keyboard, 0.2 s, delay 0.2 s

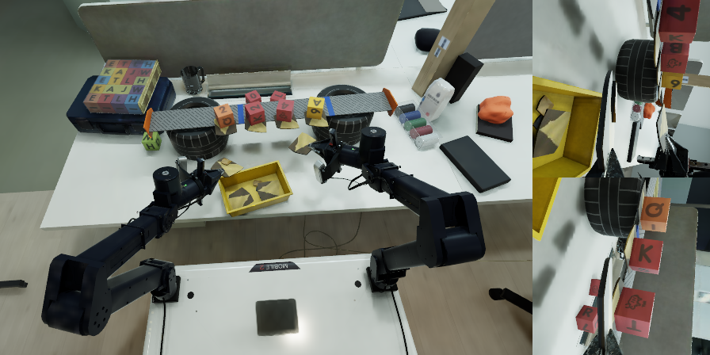R 120 678 550, -81 27 52, -24 -96 13, 0. L -154 707 481, 62 31 72, 20 -95 23, 0. Camera 858, -2 84 55, 100 3 0

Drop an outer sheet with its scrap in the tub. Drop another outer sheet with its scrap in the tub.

R> a23 f9 s12 q6 l1 x1 L> d9 f15 s4 k4 e2 j4 x1
